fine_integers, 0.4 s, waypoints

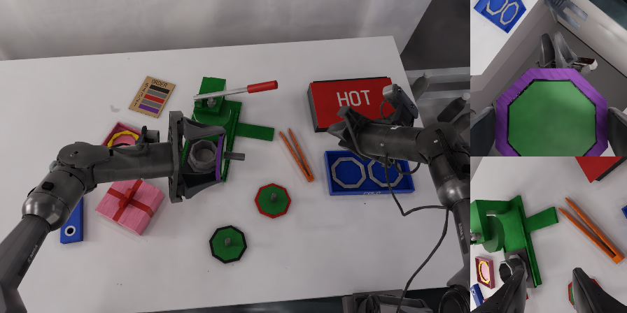R 336 -235 200, 52 44 -73, -39 -64 -66, 33. L 270 16 287, 16 -95 -28, 63 -12 76, 81. Camera -3 0 860, 42 -3 -91, -7 -100 0
33604,-23474,20018,-23380,7582,-5096,3327,27039,1636,28719,17095,7403,-3374,8098

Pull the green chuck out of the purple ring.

28877,-16298,24802,-18589,9482,-2138,3422,27039,1637,28716,17096,7403,-3373,7002
